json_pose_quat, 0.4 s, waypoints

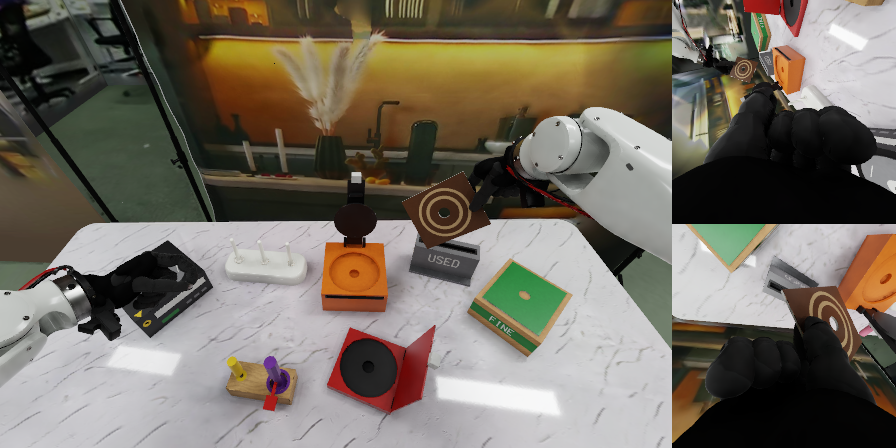R 573 -316 250, -7 64 -77, -81 41 42, 2, tips 10 -141 185, 11 -163 187, 10 -130 121, 20 -128 110, 29 -125 98. L 408 238 244, -11 -99 -3, 81 -8 -58, 0, tips -23 156 175, -29 170 178, -16 137 116, -2 136 108, 9 134 100. Camera 74 -30 702, 71 1 -71, -1 -100 -2
{"right": {"position": [0.573, -0.316, 0.250], "rotation": [0.124, -0.441, 0.830, 0.317], "gripper": 0.002, "thumb": [0.010, -0.141, 0.185], "index": [0.011, -0.163, 0.187], "middle": [0.010, -0.130, 0.121], "ring": [0.020, -0.128, 0.110], "little": [0.029, -0.125, 0.098]}, "left": {"position": [0.408, 0.238, 0.244], "rotation": [0.283, 0.363, 0.617, -0.638], "gripper": 0.000, "thumb": [-0.023, 0.156, 0.175], "index": [-0.029, 0.170, 0.178], "middle": [-0.016, 0.137, 0.116], "ring": [-0.002, 0.136, 0.108], "little": [0.009, 0.134, 0.100]}}

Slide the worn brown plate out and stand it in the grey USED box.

{"right": {"position": [0.582, -0.315, 0.253], "rotation": [0.048, -0.499, 0.843, 0.193], "gripper": 0.000, "index": [0.010, -0.163, 0.187]}, "left": {"position": [0.391, 0.262, 0.226], "rotation": [0.248, 0.295, 0.576, -0.721], "thumb": [-0.023, 0.156, 0.174]}}
